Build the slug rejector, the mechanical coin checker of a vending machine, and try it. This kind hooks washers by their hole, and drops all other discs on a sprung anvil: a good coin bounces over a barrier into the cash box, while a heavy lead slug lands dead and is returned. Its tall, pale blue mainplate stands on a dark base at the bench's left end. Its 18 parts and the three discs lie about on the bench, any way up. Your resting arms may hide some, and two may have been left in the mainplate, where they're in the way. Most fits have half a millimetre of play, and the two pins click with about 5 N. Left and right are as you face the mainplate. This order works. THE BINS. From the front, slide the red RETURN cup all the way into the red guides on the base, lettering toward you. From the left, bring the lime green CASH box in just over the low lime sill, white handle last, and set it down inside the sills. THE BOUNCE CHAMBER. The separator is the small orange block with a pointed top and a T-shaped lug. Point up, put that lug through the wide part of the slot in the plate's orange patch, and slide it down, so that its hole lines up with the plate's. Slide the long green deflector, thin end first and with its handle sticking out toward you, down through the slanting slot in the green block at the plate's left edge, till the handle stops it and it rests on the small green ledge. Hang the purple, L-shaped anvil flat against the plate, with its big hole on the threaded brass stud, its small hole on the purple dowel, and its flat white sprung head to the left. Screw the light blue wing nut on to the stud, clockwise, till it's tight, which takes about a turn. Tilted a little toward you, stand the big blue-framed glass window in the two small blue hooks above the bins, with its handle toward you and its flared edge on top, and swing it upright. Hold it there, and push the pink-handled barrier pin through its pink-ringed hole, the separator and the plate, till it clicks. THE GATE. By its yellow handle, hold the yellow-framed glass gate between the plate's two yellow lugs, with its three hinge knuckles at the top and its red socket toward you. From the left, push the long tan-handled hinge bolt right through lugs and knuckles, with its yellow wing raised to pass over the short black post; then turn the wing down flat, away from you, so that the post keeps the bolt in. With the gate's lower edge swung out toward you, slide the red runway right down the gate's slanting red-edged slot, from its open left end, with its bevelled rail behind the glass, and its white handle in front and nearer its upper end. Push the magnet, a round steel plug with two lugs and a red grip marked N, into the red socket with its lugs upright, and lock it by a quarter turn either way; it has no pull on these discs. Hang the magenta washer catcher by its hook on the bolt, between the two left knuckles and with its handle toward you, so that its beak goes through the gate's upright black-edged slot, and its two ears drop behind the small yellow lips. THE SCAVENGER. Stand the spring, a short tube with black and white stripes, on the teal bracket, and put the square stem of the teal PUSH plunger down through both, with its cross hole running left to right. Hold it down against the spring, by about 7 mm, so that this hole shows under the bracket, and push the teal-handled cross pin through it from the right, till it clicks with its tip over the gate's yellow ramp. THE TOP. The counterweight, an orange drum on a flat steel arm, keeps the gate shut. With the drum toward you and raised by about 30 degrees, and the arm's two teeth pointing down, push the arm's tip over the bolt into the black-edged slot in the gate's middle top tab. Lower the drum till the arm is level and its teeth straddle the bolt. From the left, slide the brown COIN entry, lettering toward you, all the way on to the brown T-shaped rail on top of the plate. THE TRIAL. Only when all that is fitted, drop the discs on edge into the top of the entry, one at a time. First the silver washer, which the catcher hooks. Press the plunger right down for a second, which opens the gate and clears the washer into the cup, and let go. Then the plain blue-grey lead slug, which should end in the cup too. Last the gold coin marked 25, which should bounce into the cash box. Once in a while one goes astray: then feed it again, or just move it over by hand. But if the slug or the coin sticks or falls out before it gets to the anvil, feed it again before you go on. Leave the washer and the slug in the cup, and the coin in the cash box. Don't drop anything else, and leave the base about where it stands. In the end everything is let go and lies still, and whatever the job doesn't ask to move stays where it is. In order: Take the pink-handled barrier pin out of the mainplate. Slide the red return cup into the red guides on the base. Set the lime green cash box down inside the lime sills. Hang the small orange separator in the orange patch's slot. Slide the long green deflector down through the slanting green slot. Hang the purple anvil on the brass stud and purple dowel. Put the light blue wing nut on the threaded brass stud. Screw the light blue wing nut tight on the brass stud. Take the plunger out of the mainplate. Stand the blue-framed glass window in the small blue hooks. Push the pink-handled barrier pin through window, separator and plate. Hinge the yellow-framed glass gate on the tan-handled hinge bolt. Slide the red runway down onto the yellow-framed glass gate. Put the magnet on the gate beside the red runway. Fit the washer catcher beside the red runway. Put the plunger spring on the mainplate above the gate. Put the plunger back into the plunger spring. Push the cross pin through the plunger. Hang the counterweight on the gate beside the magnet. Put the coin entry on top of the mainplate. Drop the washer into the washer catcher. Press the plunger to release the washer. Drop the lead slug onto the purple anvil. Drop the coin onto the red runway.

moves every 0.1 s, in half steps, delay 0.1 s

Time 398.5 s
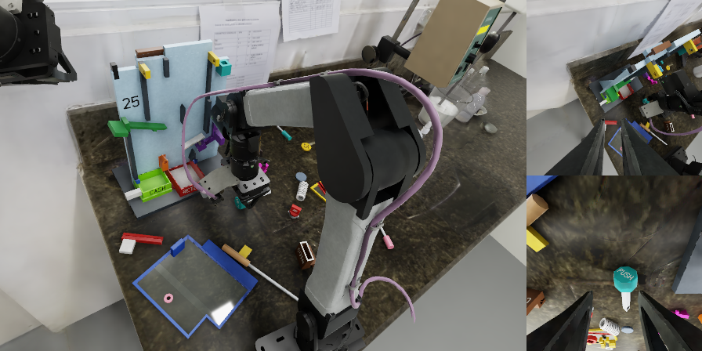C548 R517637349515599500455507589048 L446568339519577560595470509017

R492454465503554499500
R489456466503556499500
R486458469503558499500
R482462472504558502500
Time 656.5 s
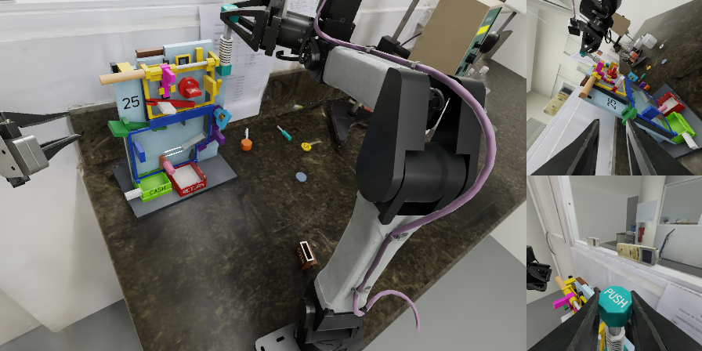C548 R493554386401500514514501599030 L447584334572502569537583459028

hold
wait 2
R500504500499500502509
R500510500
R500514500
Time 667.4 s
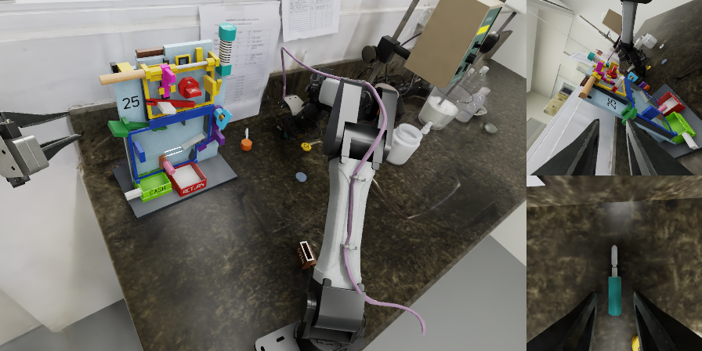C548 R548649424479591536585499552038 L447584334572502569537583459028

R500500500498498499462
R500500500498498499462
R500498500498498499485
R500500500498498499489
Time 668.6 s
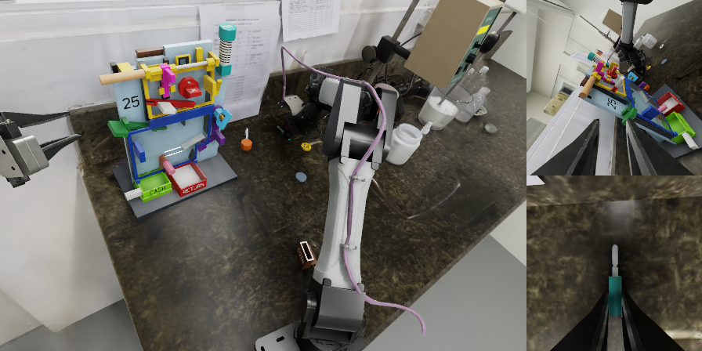C548 R548649424479591535585500552012 L446584334572503570537583458028

R496446503509492500490 L462466535495492506500
R494424513519488498490 L452450546497488512500
R487410514533480496490 L456444557498486514500
R481394513546474495490 L462452562494484517500
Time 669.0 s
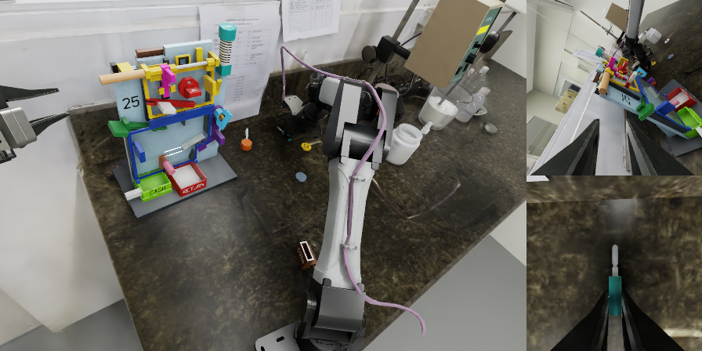C548 R548647423479591535583498555012 L441574340569505572534586462028

R473386510554468494490 L478462567492482518500
R471384515559466497490 L489470570489482519500
R475400521552472498490 L501486555489486515500
R476408518549474499490 L512490554490486517495
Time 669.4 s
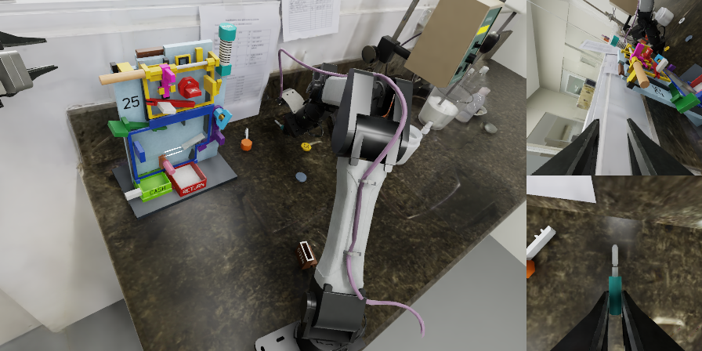C548 R545639420475585547575486565012 L438563350562511577528590465028

R476412513547474498490 L520488556491486520495
R476416504544474496490 L527482559492486523500
R476408504546474497490 L540478556495488524495
R475404506547474498490 L545482554495488524495
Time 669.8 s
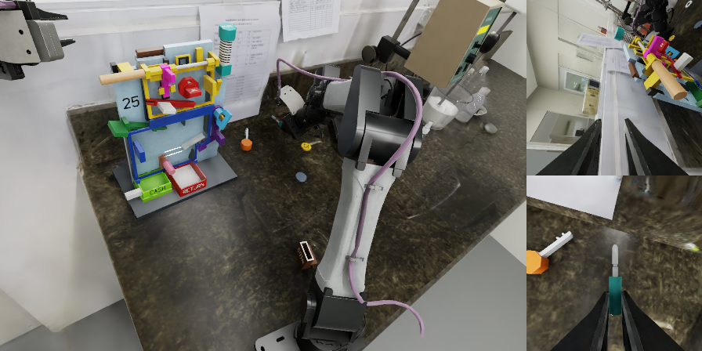C548 R542635418471578555567476570012 L444558358557517580520592466021

R474404503547474498490 L550488554495488524500
R475406502547472498490 L557492553494488526500
R473408501547472498490 L559494548494488526500
R474410499547472498490 L562496547496488527500
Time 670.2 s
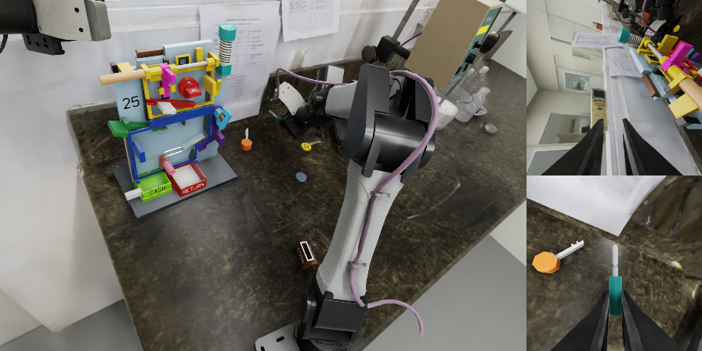C548 R539629416465570562559465573012 L455553366553524582510594466019

R475410497547472498490 L564500543497490525491
R474408494547472498490 L565504541497490525491
R477406493547472498490 L567508540495492524500
R483416499540480499490 L542508528496492518500
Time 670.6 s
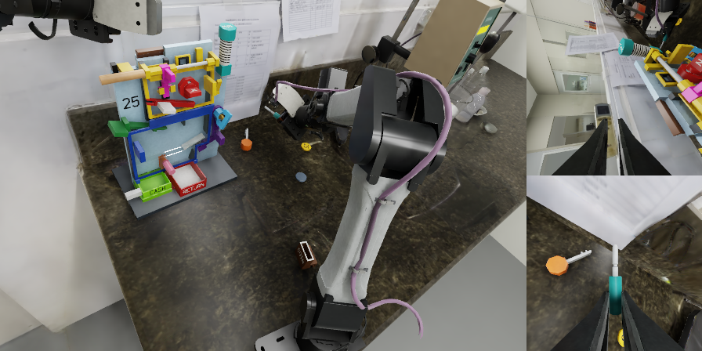C548 R536624413457561567548453574012 L470550372548530582499594467010

R483418499540480499490 L543510527498494519500
R483420494541480497490 L550510526498494519500
R481418489543476498490 L565504531500496520500
R478408485548472496490 L583502530502498519500
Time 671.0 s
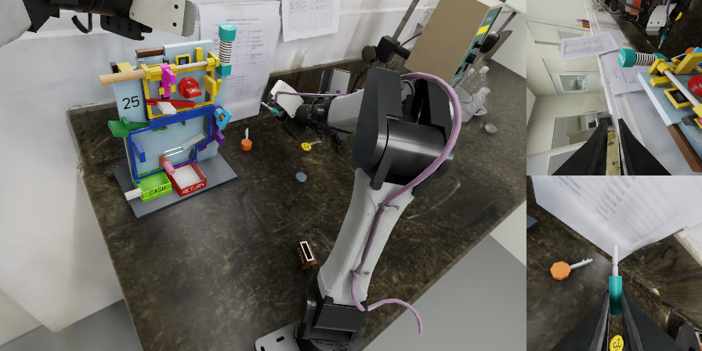C548 R533620412452555569542445573012 L477550376545533583493594467010

R477402483553470496490 L585504526502500519500
R483410485546474497490 L553508523502498514500
R479408484547472498490 L539512525502498510490
R478406481552470498490 L533518529503498508490
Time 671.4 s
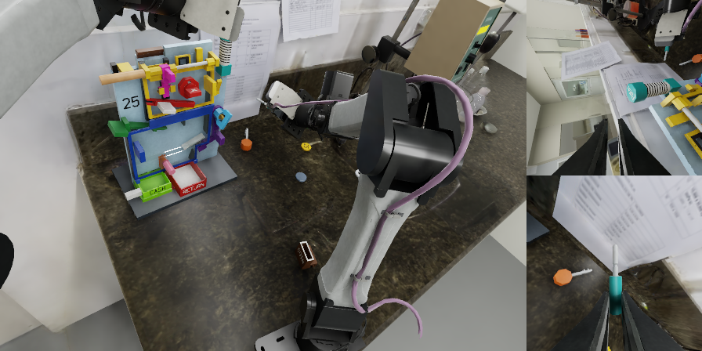C548 R529613409443543570530432567012 L491550379545534583486594469000

R476406471555466495490 L529520533505498504500
R475402468558464494490 L529526533
R477398469560464495490 L528532531
R480396468562464496490 L522530533504502502500
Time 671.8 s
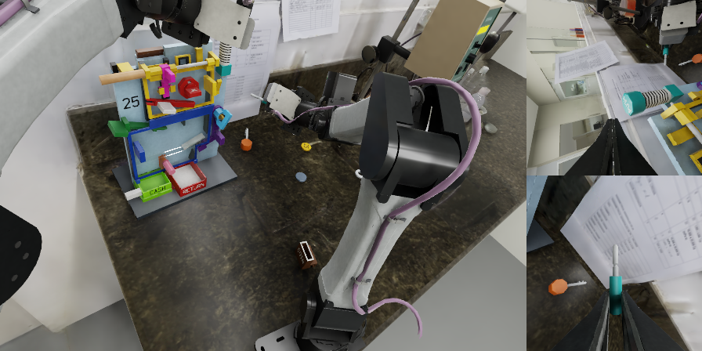C548 R525607405433532567520421558012 L494554382544536582484593467000

R479400466562464496490 L514514526
R480404462560464495490 L509502519506500501500
R479404459560464495490 L507490512509500500500
R479404459560464495490 L507484508509500500500
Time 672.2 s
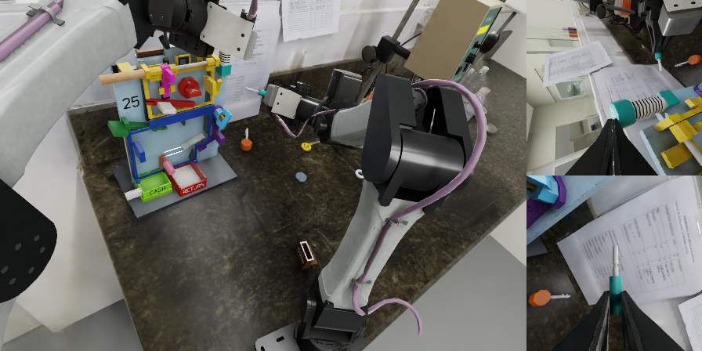C548 R521599402422519560510410542012 L495558384543538582484592465000

R482406458558466494490 L507484508509502500500
R482410458558466494490 L507484508509502500500
R486414460555470495490 L507486508507502499500
R487414463554472494490 L508492506
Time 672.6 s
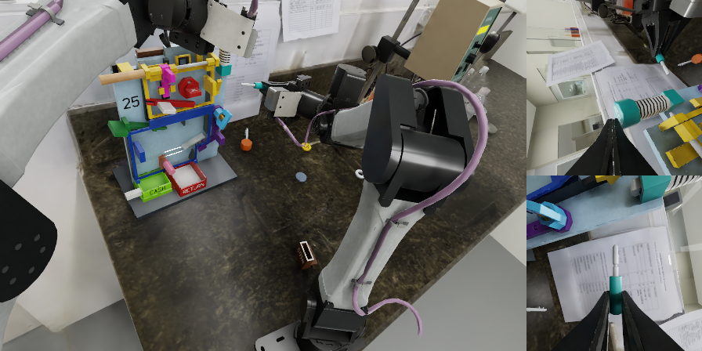C548 R517592398413509549504403523012 L495556385544535583484594468000

R487422472549476494490 L505502504
R485428480545480494490 L503508504
R480442491537488497490 L499506502
R480460500527494499490 L500506500
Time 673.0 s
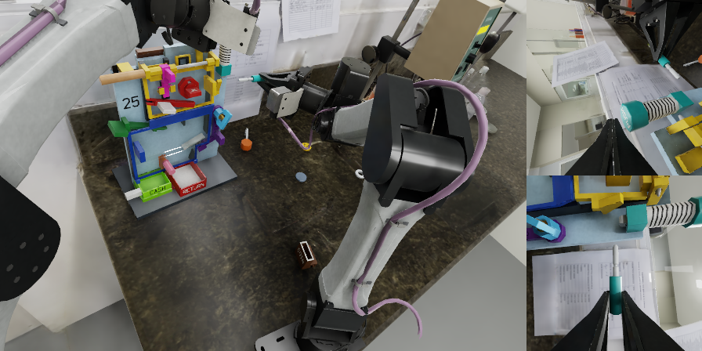C548 R514585395409502541500400505012 L496556385544535583484594469000

R479476503518498500490
R484482506513500500490
R490484507509502500490
R492486507509502500490
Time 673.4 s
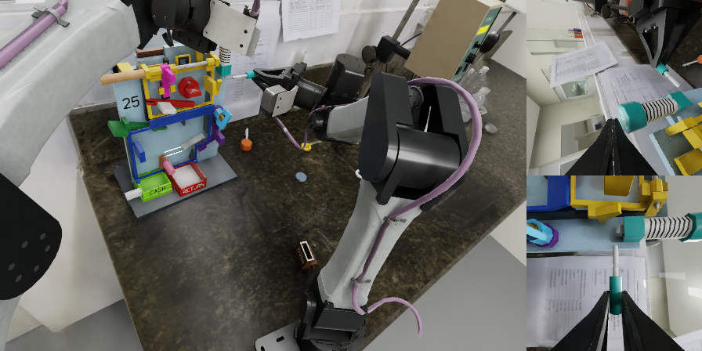C548 R511585395408501539500400503012 L496556385544535583484594469000

R489488508509502500490
R488490507507502499490
R489490508507502499490
R494486508509502500490
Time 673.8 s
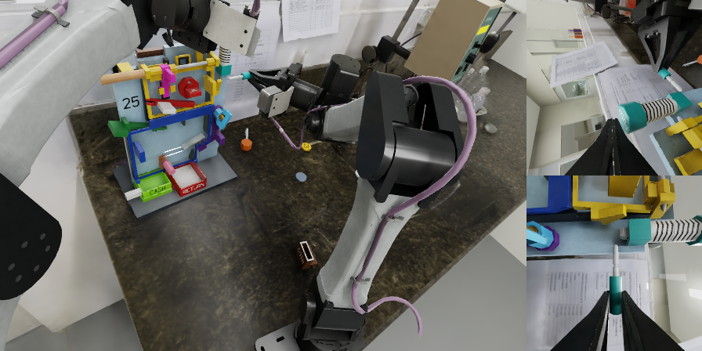C548 R509586395407501538500400503012 L496556385544535583484594469000

R498486508506504501490
R504486506506504501490
R504482506506504501490
R503480504508504502490
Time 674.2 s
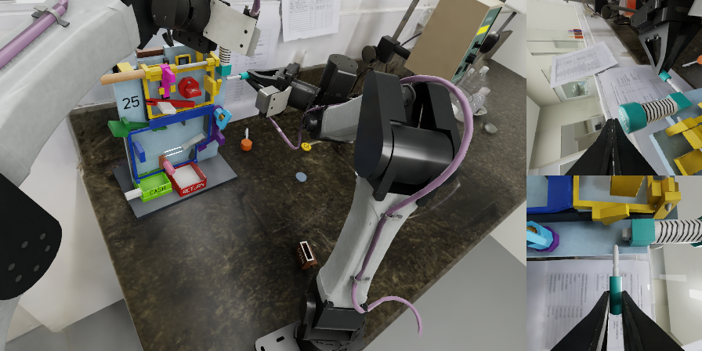C548 R508587396407502538500400503012 L496556385544535583484594469000

R503482504508504502490
R503482504506502501490
R501486503
R502490501
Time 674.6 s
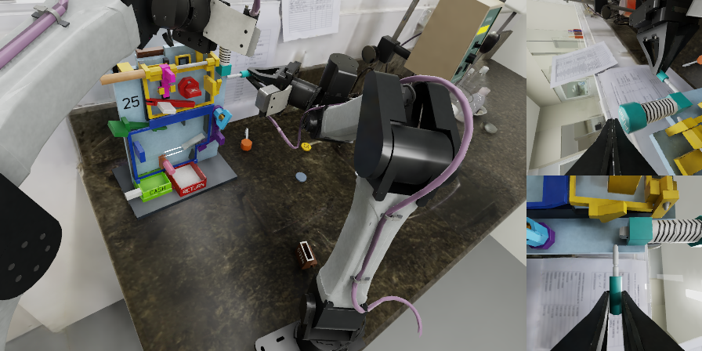C548 R509585396408500538500400500012 L496556385544535583484594469000

R502492501
R501496498
R501496498
R501496498
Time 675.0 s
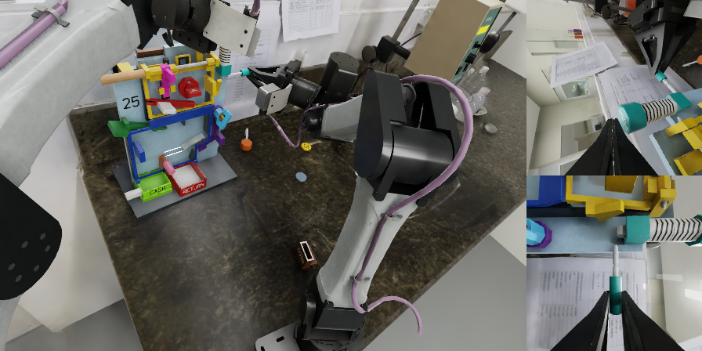C548 R509585396408500539500400500012 L496557385544535583484594469000

R501496498
R501496498
R501496498
hold
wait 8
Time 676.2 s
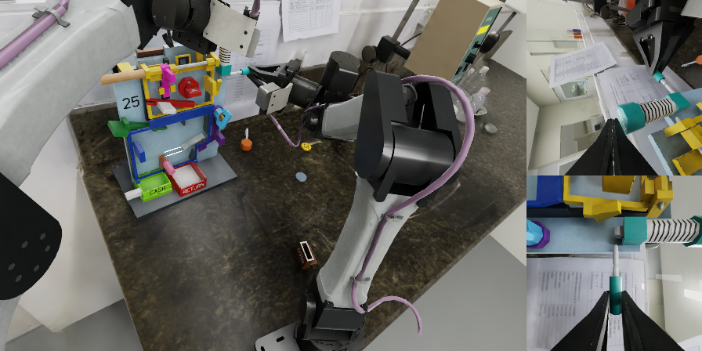C548 R509584396408500539500400500012 L496557385544535583484594469000

L501502498
L503506499503500499500
L503508499
L503500499
L502508501503500499500
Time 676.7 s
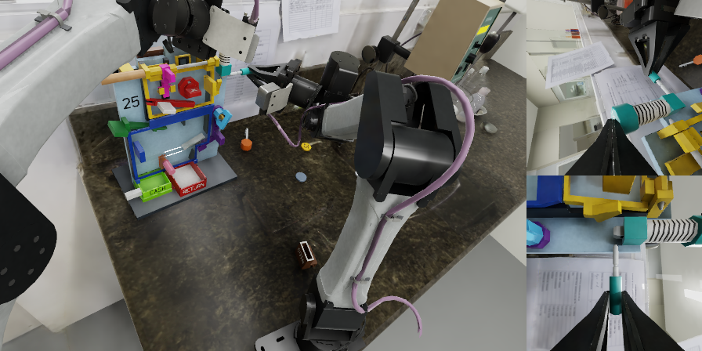C548 R509584396408500539500400500012 L496559385544534583484594470000

L503518504
L504518502
L504522502495500502500
L504526502495500502500
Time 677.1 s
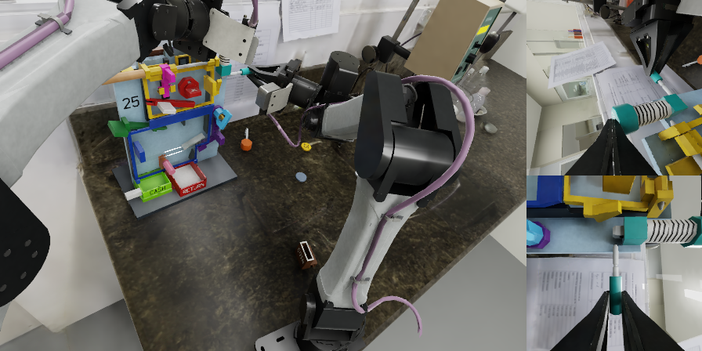C548 R509584396408500539500400500012 L496559385544533583484594471000

L504528502495500502500
L501526498495500502500
L500520496495498502500
L500518496493498501500
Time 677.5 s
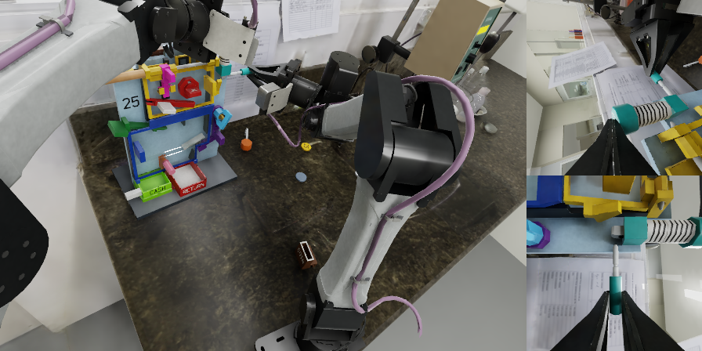C548 R509584396408500539500400500012 L496560385545532583484595472000

L500516500493498501500
L502518501493498501500
L502518501493500501500
L502518501493498501500
L502518501493500501500
L502518501493500501500
L502518501493500501500
L502520501493500501500
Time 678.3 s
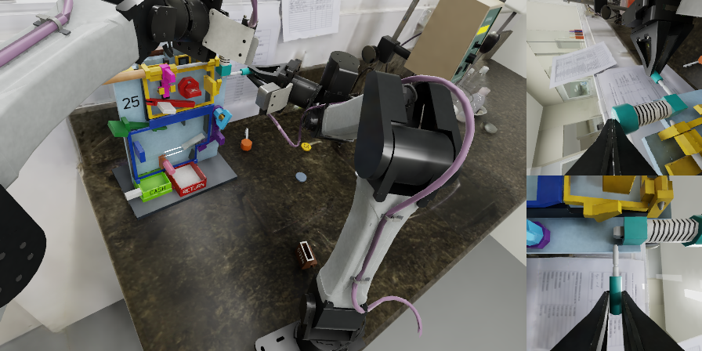C548 R509584396408500539500400500012 L496559385545533583484595471000

L501520503495498502500
L503520504
L503518504
L503518504
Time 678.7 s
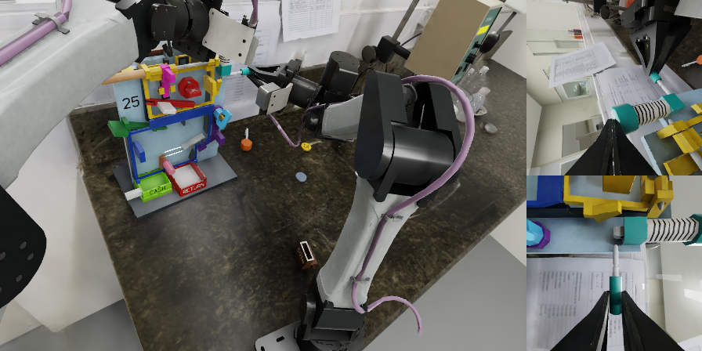C548 R509584396408500539500400500012 L496559385544533583484594471000

L503516504
L503516504
L501514503
L502510501
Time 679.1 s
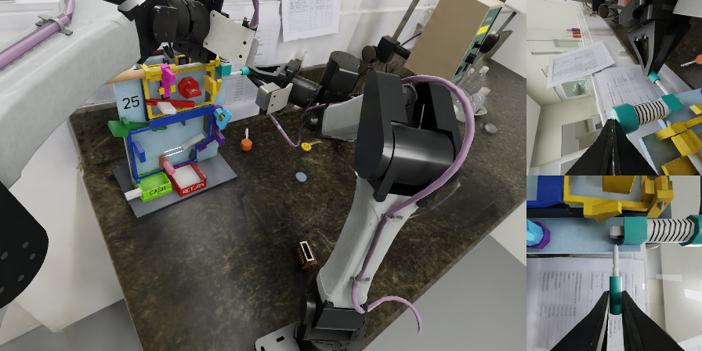C548 R509584396408500539500400500012 L496560385544534583484594470000

L502508501
L502508501
L502508501
L500508500
L500506500
L500506500
L500506500
L500506500
L500506500
L500504500
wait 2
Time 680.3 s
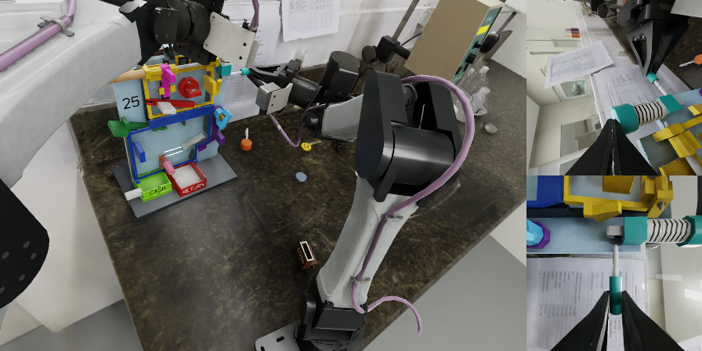C548 R509585396408500539500400500012 L496561385543534583484594469000

R499500497
R496500494499500497490
R494496493
R494490493
R494490495
R495496497
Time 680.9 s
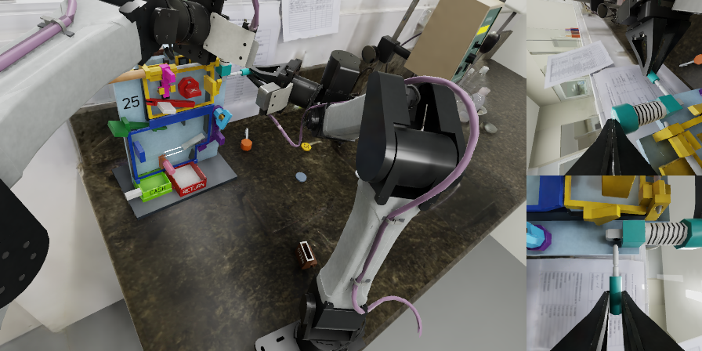C548 R509584395408501539499400500012 L496561385543534583484594469000

R494500499
R494500499
R494500499
R496500500
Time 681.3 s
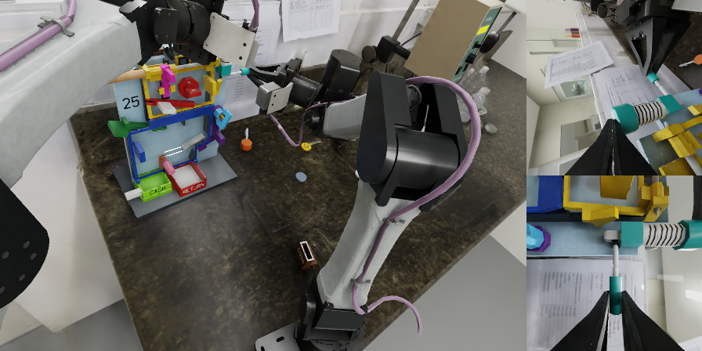C548 R508584395408501538499400501012 L496561385543534583484594469000

hold
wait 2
R496498498
R491498496
R491498496
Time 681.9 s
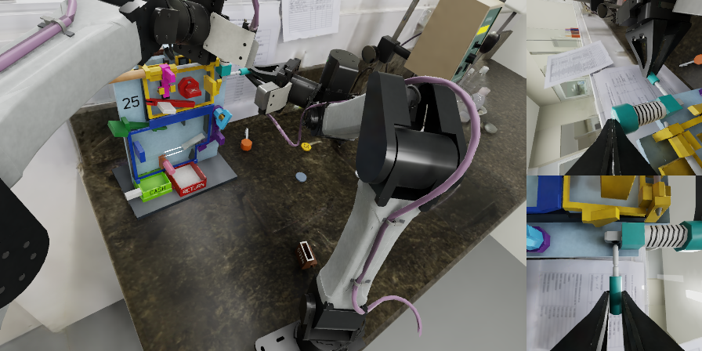C548 R508584395408501539499400501012 L496561385543534583484594469000

R495498497
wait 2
R498498499
R495500496
R495500496
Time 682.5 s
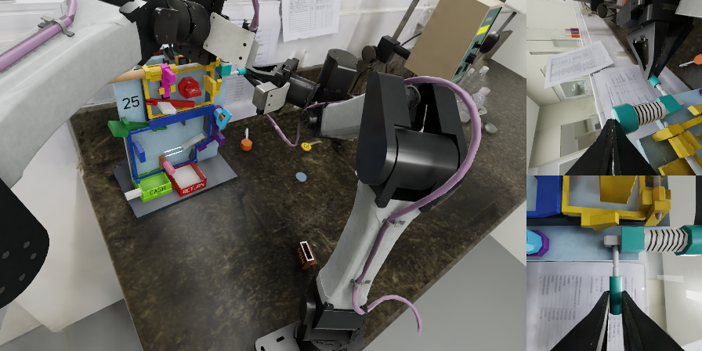C548 R507584394408501539499400501012 L496561385544534583484594469000

R495498497
R496498498
hold
hold
R496498498
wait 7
R495498497
R490498493502498501490
R486498491
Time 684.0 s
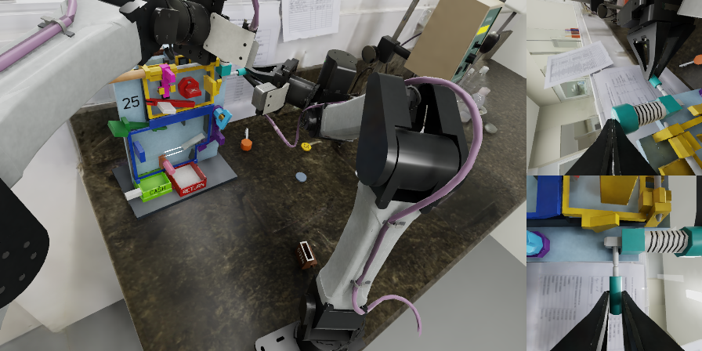C548 R507584394408501539499400501012 L496561385544534583484594469000

R481498489
R485498491
R491498491500500500490
R494498495
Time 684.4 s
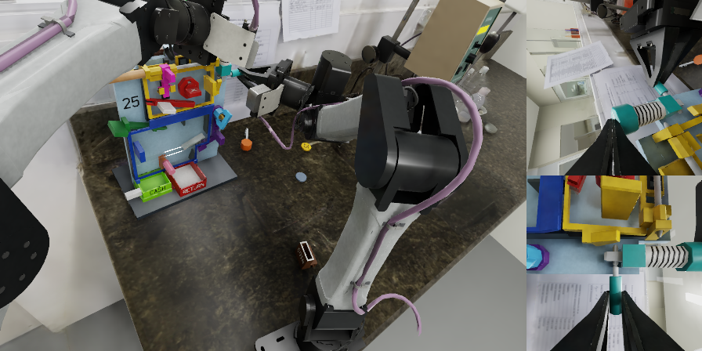C548 R503584392407501537499400500012 L496561385544535583484594469000

R495498496
R497498496500498500490
hold
hold
